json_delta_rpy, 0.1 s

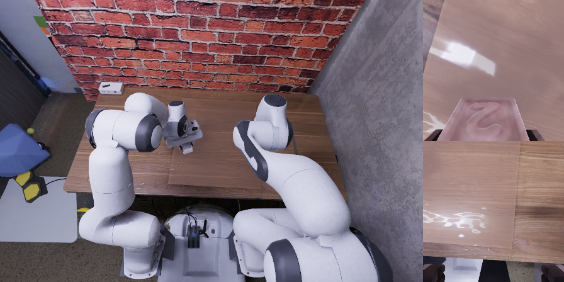R 330 -247 304, -2 0 -100, 1 -100 0, 78. L 474 80 39, -29 -11 -95, 37 -93 0, 52. Camera -125 -31 1111, 51 -2 -86, -1 -100 2

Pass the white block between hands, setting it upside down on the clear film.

{"right": {"position": {"x": 7.6, "y": 2.7, "z": -3.0}, "rotation": {"roll": 1.8, "pitch": 2.5, "yaw": -1.7}}, "left": {"position": {"x": 0.6, "y": -0.3, "z": 10.8}, "rotation": {"roll": -2.4, "pitch": -0.8, "yaw": 0.0}, "grip": 0.61}}
